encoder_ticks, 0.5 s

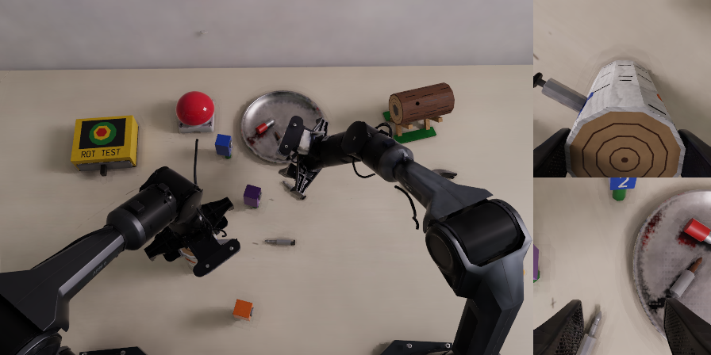R joints 14 117 -76 43 33 -81, 414 -50 84, 29 52 -81, 93 -36 10, 54. L joints -37 95 -61 -1 62 111, 233 131 115, 1 0 -100, -55 83 0, 70. Camera 1 1 876, 43 0 -90, -2 -100 0
2206,3376,1186,2537,2424,1121,54,1631,3133,1353,2033,2749,3315,70

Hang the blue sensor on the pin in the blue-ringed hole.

2180,3548,1043,2846,2557,822,54,1629,3138,1347,2028,2749,3319,50
